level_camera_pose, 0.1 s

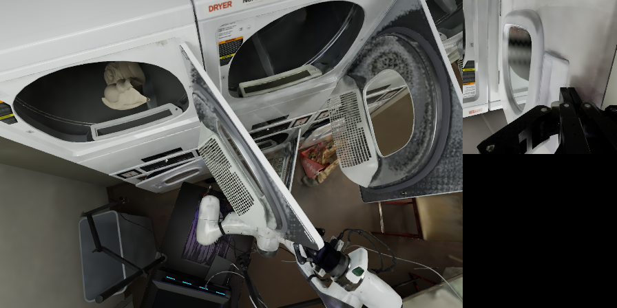R 183 708 -43, -79 2 61, -61 8 -79, 0. Camera 2376, 0 96 27, 100 0 0
R546677239421502561439508421000

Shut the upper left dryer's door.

R532677232422517560439500421000
